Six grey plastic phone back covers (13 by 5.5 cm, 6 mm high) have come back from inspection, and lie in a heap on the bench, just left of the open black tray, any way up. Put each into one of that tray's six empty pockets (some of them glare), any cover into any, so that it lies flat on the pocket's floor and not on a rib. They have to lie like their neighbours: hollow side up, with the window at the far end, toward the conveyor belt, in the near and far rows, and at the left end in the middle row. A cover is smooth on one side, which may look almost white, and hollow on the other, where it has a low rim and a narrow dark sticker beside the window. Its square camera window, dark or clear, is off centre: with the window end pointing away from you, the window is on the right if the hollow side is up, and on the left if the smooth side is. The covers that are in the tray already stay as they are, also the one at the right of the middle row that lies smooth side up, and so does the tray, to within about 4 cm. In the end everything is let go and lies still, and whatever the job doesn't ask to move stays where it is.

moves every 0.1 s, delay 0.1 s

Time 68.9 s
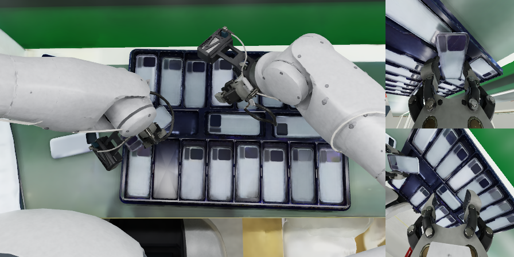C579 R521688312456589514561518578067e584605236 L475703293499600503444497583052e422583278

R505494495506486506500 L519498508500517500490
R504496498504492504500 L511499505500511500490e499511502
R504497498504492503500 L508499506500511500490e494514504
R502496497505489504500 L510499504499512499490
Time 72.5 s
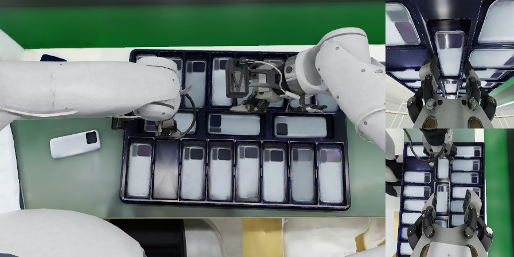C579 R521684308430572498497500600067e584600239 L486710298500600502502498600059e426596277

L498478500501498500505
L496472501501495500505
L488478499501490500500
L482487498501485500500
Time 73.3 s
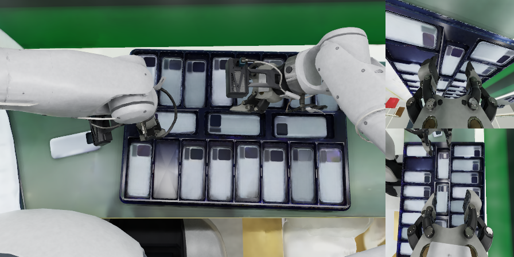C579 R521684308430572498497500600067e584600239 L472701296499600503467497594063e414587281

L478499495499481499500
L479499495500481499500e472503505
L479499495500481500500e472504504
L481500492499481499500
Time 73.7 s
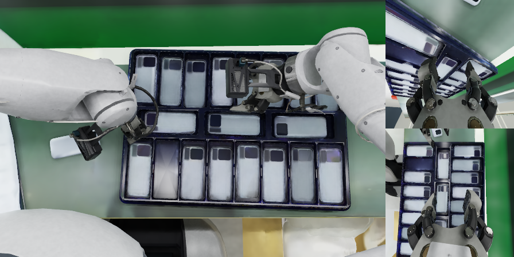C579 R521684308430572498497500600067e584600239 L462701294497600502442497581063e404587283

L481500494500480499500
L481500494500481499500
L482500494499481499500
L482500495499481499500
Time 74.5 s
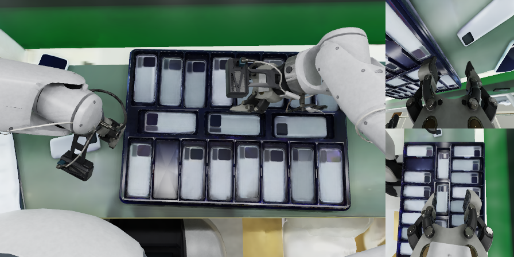C579 R521684308430572498497500600067e584600239 L445702291497600501407496536063e383593283

L486501495499481499500e484501496
L483500498500481500500
L484500498501480500500
L487500495500480499500e485502495
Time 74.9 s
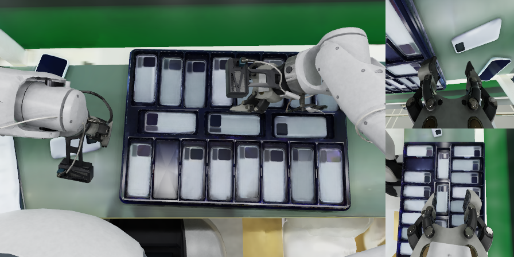C579 R521684308430572498497500600067e584600239 L438703289497600500400497508063e375596281

L488500496500481499500
L486499500501481500500
L487500499500481500500e487500495
L488500498500481500500e489498495
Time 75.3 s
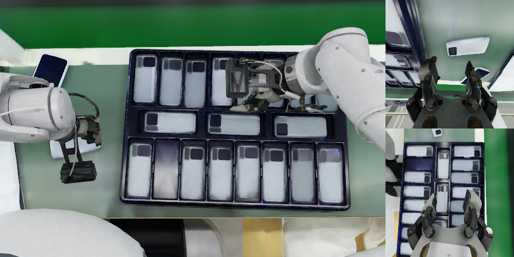C579 R521684308430572498497500600067e584600239 L432703287497600499402497480063e369597279

L487500499501480500500
L488499500501480499500
L490500498500480499500e494491497
L490500499500481500500e499486499
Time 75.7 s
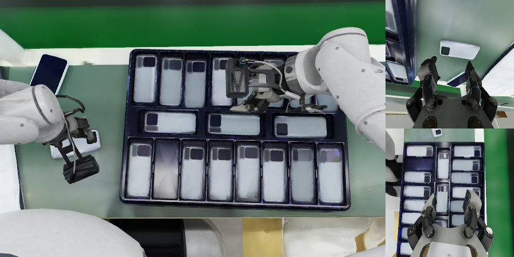C579 R521684308430572498497500600067e584600239 L427704285499600497412498452063e364597277

L488499502501482501500
L489499501501481500500
L490499500501480500500
L491499500500480500500
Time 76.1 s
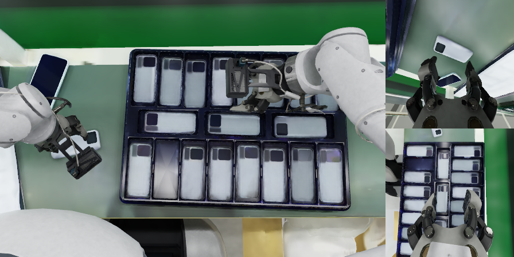C579 R521684308430572498497500600067e584600239 L423704285499600498429497430063e362595276

L492500500500480500500
L492500500500480500500
L494500499500481500500
L494500500501481500500
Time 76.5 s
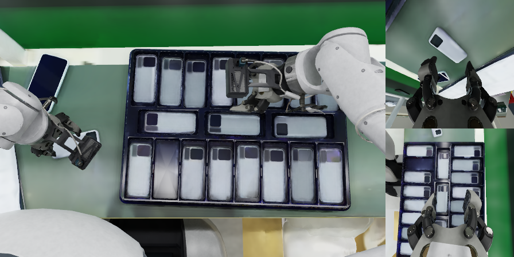C579 R521684308430572498497500600067e584600239 L419704284499600497452497412063e358595274

L495500500501481500500
L495500500500480500500
L497499501500480499500
L497499501500480499500
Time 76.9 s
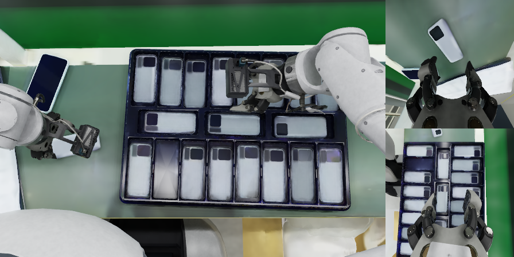C579 R521684308430572498497500600067e584600239 L417705283500600497479497402063e355597272

L497500501500481500500e490511492
L498500501500481500500e491512493
L500500500500481499500
L500499501501482500500
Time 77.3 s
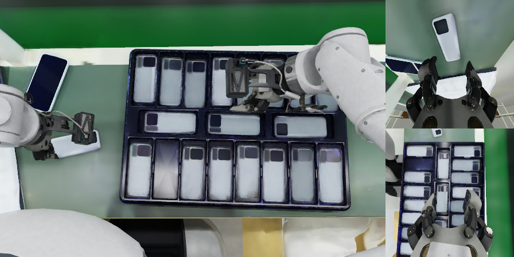C579 R521684308430572498497500600067e584600239 L416705283502600497506497400063e352600269

L500499501500487500500
L500499501500492500500
L500499502501495500500
L500499502
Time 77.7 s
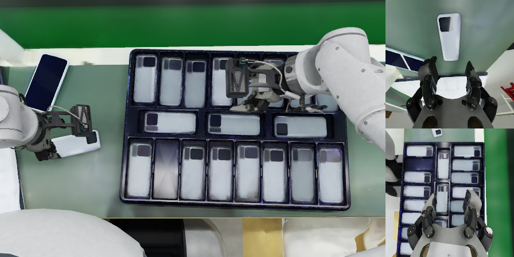C579 R521684308430572498497500600067e584600239 L416705283502600497520497402063e351601268

hold
L501499502
L501499502
L501499502
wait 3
L499505501
L498510501
L497520499
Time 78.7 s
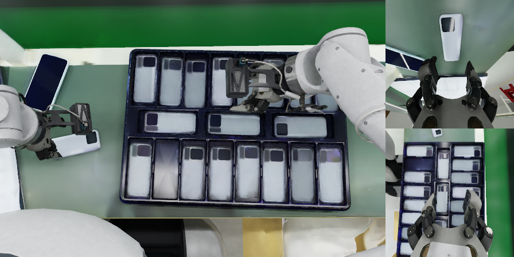C579 R521684308430572498497500600067e584600239 L416706284502600498521497402063e351603268

L496525498501500501500
Re498492504 L496519497
Re498490505 L498515497
L498515500
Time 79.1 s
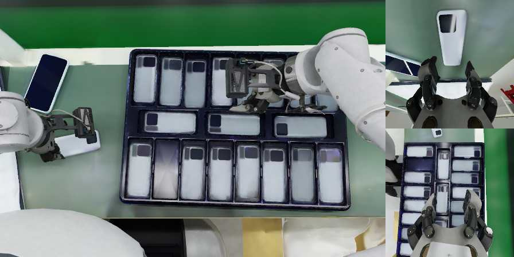C579 R521684308430572498497501600067e584599240 L415714283501600499521499402063e353606269

L498515499
L498510498e500509498
L499508499e499509497
Re497489505 L499507499
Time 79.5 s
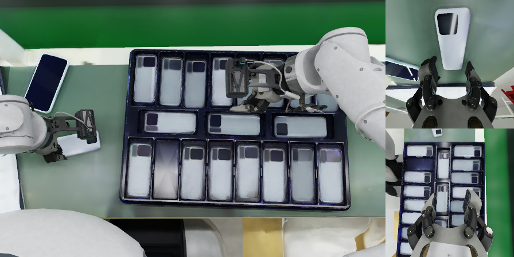C579 R521684308430572498497501600067e583598240 L414718283501600499521499402063e353609269

Re497488506 L499507500
L500506499
L501506499
L500507499
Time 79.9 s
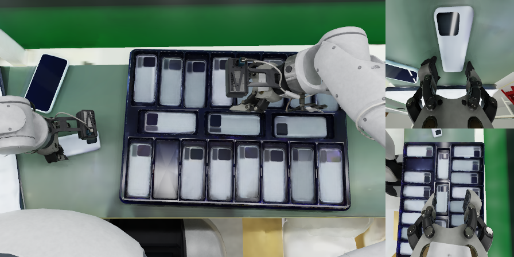C579 R521683309430572498497500600067e582595242 L414720283501600499521499402063e354610269

Re496489506 L500506499
Re495487507 L499504499
L500502499500500500479
L500501499501500500479
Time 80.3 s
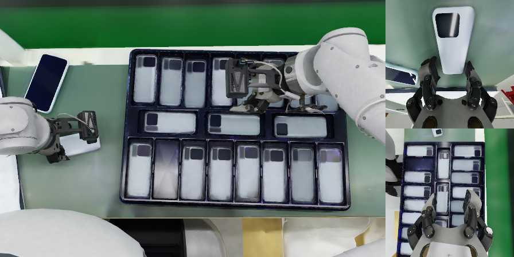C579 R521684308430572498497500600067e582593243 L414721284501600500521499402057e354611269

L500501497500500500486
Re497492504 L499502497499500500491
Re497493504 L499502497499500500491
L499502498500500500492
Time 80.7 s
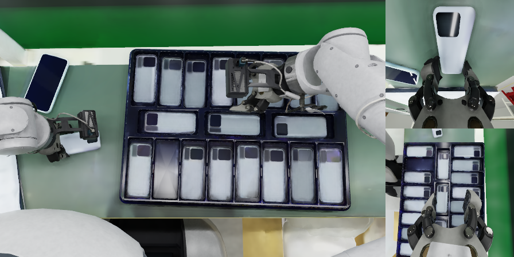C579 R521684308430572498497500600067e581592243 L414721284501600500521499402052e354611269

L499502498
L499502497
L499502497
L499502498
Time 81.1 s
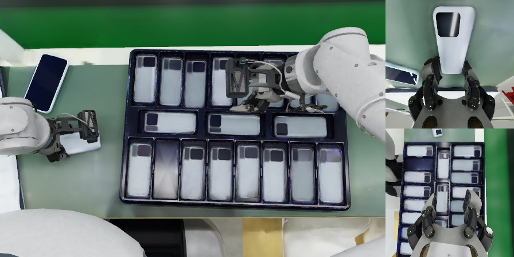C579 R521684308430572498497500600067e581592244 L414721284501600500521500402052e354611269

L499502498
L499502497
L499502497
L499502498
L499502498
R492498499500500502500 L499495497
R484496499500500505500 L499489498
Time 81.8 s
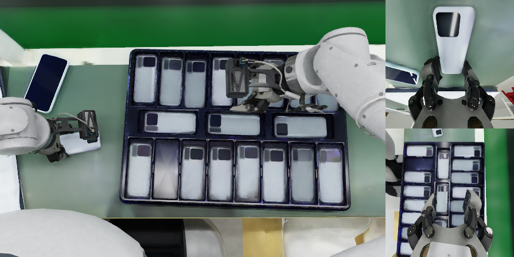C579 R520683309430571498498500600067e581592244 L414721283501600499521499402052e353610269

R473493498499500509500 L500477500
R466492497499500512500 L501469504
R468493496500499511500 L502470505
R468494496499499512500e492502513 L508474507501501496490
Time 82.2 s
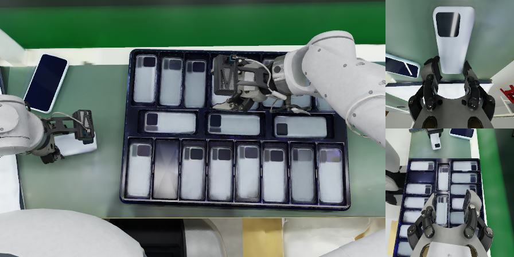C579 R508680308420560498498499600067e579593247 L414712282501600499521499402052e351607267

R465492497499499515500e491504516 L513475507501501493490e488494491
R471496495499499512500 L512478508502500493490e489497491
R472496495499500513500 L520482510502501488490
R469492497499500517500 L530485511503502483490
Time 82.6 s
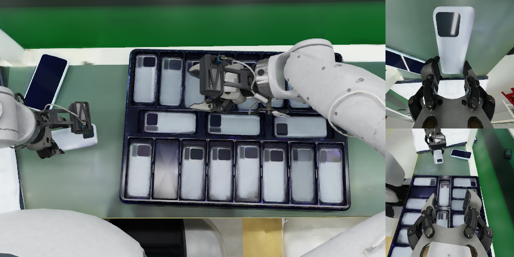C579 R496676308409543499498499600067e577595252 L420704285513599499519497402051e347605265

R480497497499499511500 L520490510502501489490
R484500497499499511500 L519491508502501489490
R481496498500500517500 L528488512502501483490
R486501497499499511500 L518491510502500488490
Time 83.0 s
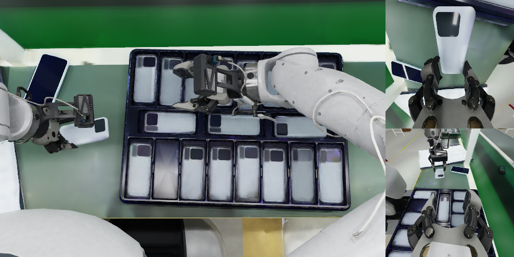C579 R487672308402521499498498600067e574601256 L430700288534594501516495401051e345605263

R491503496498499510500 L517492511502500489490e495509493
R491497499499500515500 L527489511502502483490e496512493
R493502497499500512500 L531487514503501480490
R496505497499499507500 L529487514503501481490
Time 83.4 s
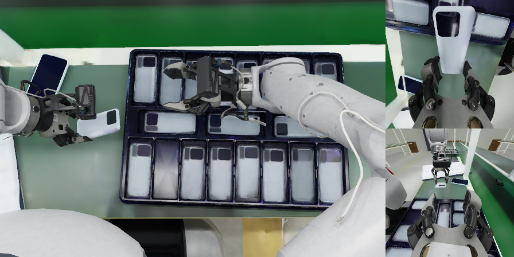C579 R483672307400505498498499600067e571607260 L440696292554584502513494401051e344609261

R498502499500500503500 L529488513502502481490
R499502500 L529488513502502480490
L528489512503501480490
L527490512503501481490e506521498
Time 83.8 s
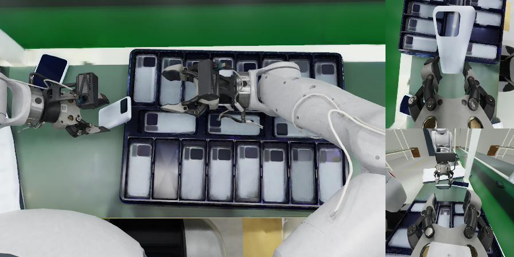C579 R483672307400502498498498600067e569609261 L452691296576565502508494401051e345614260

L526490510502502481490e509524499
L526489511502502480490
L525490511502502480490
L522492510502501482490
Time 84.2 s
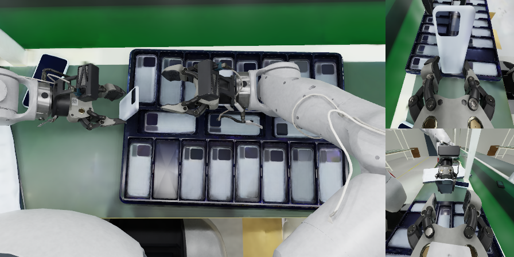C579 R483672307400502498498498600067e569609261 L463687300592540501503495400051e349622260

L513496506502500489490
Re502504497 L511497505501501490490
Re502504497 L512494506502501488490
L512495506502501489490
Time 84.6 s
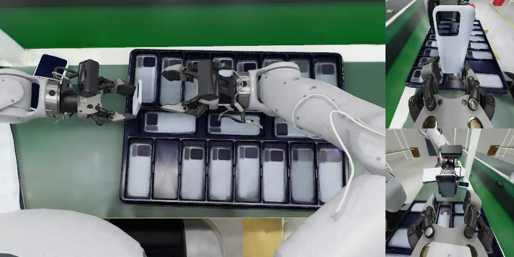C579 R483672307400502498498498600067e570610260 L468685302597523500501496400051e354627262

L508498503501501493490
L507498504501501493490
L506497504501501492490
L506497503501500493490e510513498
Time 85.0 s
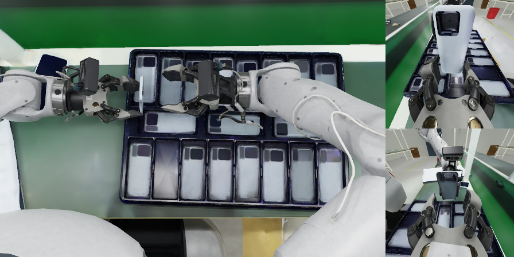C579 R483672307400502498498498600067e570610260 L471684303599512498499497400051e359632262

L506497503501500493490e509512497
L506497503501500494490
L505498503501501494490
L505497502501501493490
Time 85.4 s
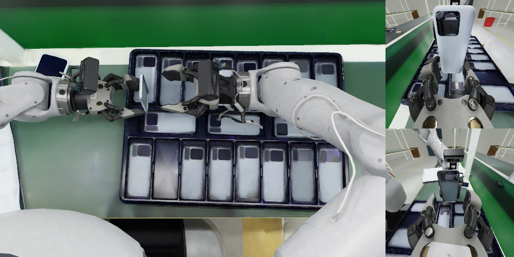C579 R483672307400502498498498600067e570610260 L473683304600503498498498400051e362635262

L503499502501500496490
hold
L500499502
L500498502
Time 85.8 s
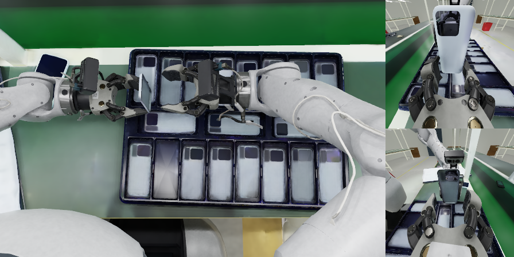C579 R483672307400502498498498600067e570610260 L474683304600499497497498400051e364637262

L500498501
hold
hold
hold
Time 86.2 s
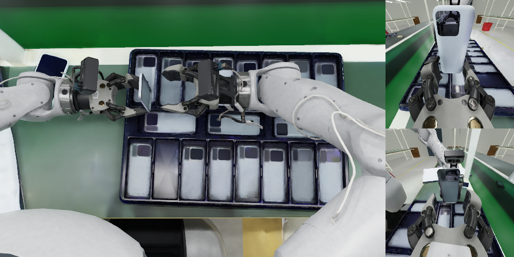C579 R483672307400502498498498600067e570610260 L474683304600499497497499400051e364637262

hold
R495501499
R491503498501500500500
R485503498502501500500
R482503498
R484500498
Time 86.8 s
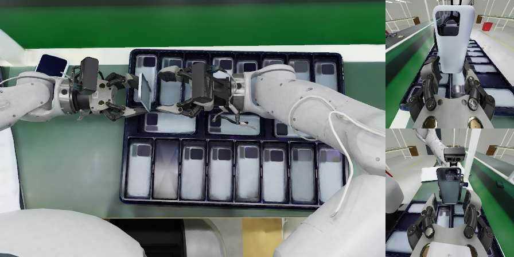C579 R479674307400503500499496600067e569611261 L474683304600499497497499400051e364637262

R486500499
R490499500
R492499499
R495499499
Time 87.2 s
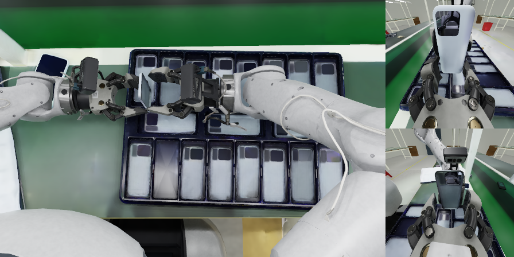C579 R475674307400503499499497600067e568611262 L474683304600499497497499400051e364637262

R496499499
R497499500500500500476
R498499500500500500476
R498499500500500500484
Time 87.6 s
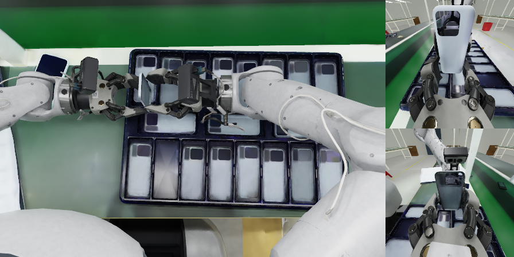C579 R474674307400503499499497600052e568611262 L474683304600499498497499400051e364637262

R499499500500500501492
R499499500501500501492
R499499500500500500492
L501501500500500500515
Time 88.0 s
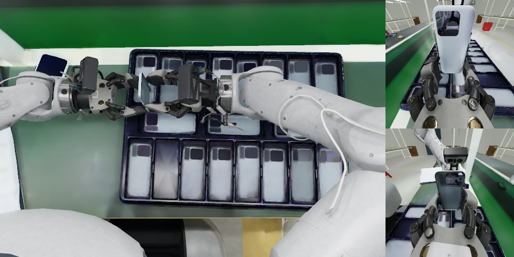C579 R474674307400503500499497600052e568611262 L474683305600499498498499400051e364637262

L501500500500500500515
L501500500500500500512
hold
hold
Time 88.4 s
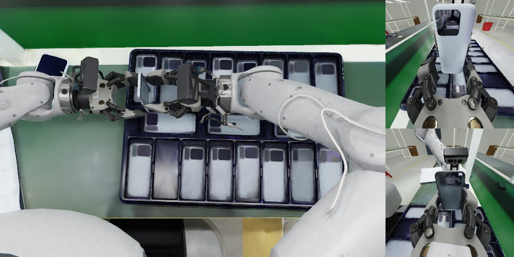C579 R474674307400503499499497600052e568611262 L474683304600499497497499400065e364637262

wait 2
L493500500
L487500499
R503501499 L474501499500500502540
R506501499 L466501499500500504540
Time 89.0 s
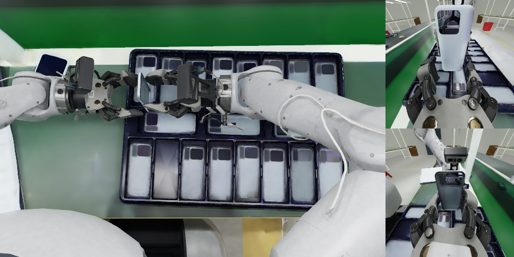C579 R474674307400503499499497600052e568611262 L470683304600500498498499400077e361635261

R507501498499501499490 L469501500500500504540
R507503496497503497490e511499489 L470501500500500507524
R508505493496505496490 L467502498499501509512
R508504492496506496490 L461501501500500510500e474484486
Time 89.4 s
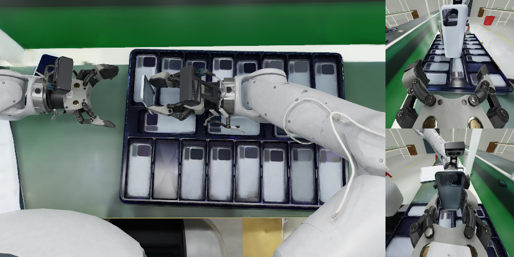C579 R477675305400507503503500600052e571610259 L456684305600509498498498400119e353630258

R506503494497504497490 L475501500500500507500e483491489
R504503493496504496490 L475500500500500508500
R503507491494506494490 L470502498499501511500
R502508487492508494490 L461501502500499513500
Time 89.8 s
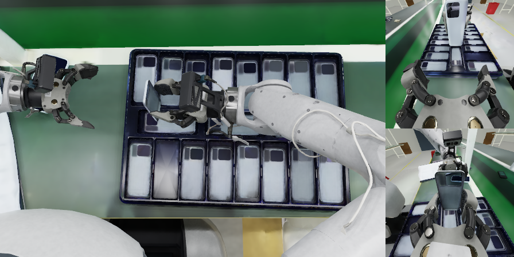C579 R478678302401514509510507599052e575609254 L444684305597523497498498400119e345625254

R502504492495505496490 L476499501500500508500
R502504491495505495490 L476500499500500509500
R502507491494508493490 L470502499500500513500
R502506487493507494490 L466501501500500513500
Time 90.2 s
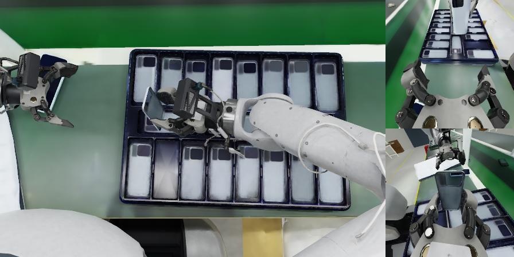C579 R479681298404523517520514597052e579607249 L433685305592538498499498400119e339618251

R502507487492508493490 L468500500500500514500
R503509487491510491490 L465502499500500516500
R502505488493507494490 L474500500500500511500
R502505489493508494490 L475500501500500513500
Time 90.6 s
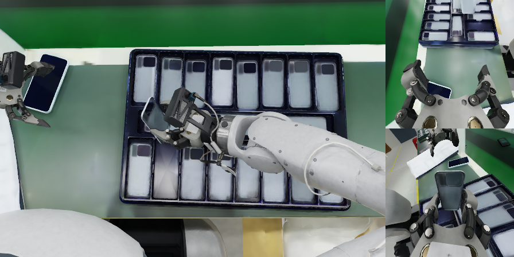C579 R480684293409535523532522592052e582605242 L420685306583555499500498400119e335611247

R502509488490510491490 L470502499500501518500
R501510483488511490490 L469500500500501520500
R502509485489511490490e506503483 L473500500500500520500
R501509485489511490490e505504486 L479500499500500519500
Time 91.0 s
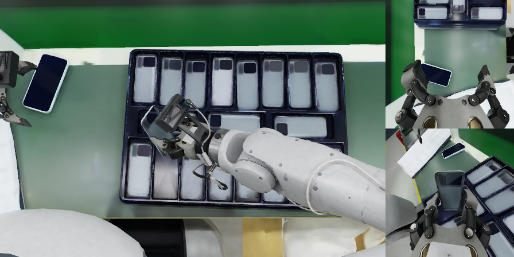C579 R482689287420552530550529582052e584605237 L408687305565576498500497400119e333605245

R501509486489512490490 L482500500500500519500
R500509485489511490490 L487500500500501519500
R500509485488511490490 L491499500500501518500
R499508486488510490490 L497499500500501513500
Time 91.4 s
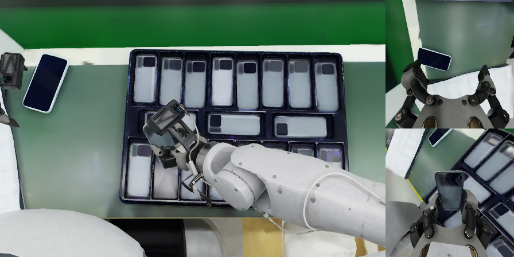C579 R484694282435569533568533565052e584605237 L402687306541591498501497400119e333602247

R498508487489510490490 L500499500500501508500
R498508488489510490490 L500500500500501504500
R497509488489509490490 Le501493503
R497508489489509490490 Le501493502
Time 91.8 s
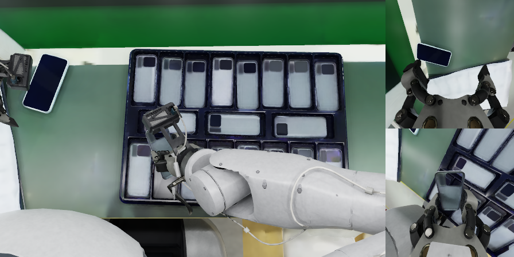C579 R485698278452583530583531547052e581607244 L402687306535594498501497400119e334600250

R497508490489509490490
R497507491489510490490
R497507493490510490490
R497507494490510491490
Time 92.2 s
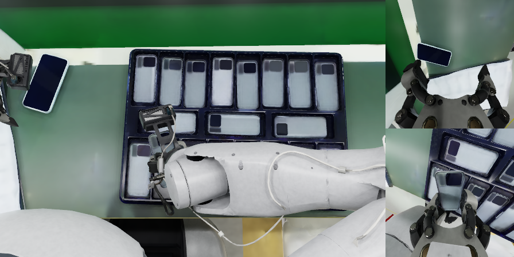C579 R486701273470593521593523528052e574608255 L402687306535594498501497400119e335599250

R497507495490509491490
R498504500494505494490e474480531
R500503504495505492490
R501505500492509490490
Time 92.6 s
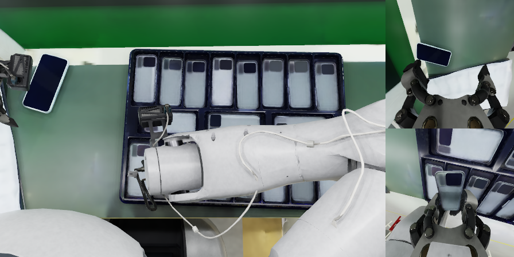C579 R486703270482598511598517513052e564605266 L402687306534594497501497400119e335599250

R499502502496505493490
R499502502495504494490 Le501493502
R501504499492508492490e471484518 Le501493502
R500503503495507492490e472484516
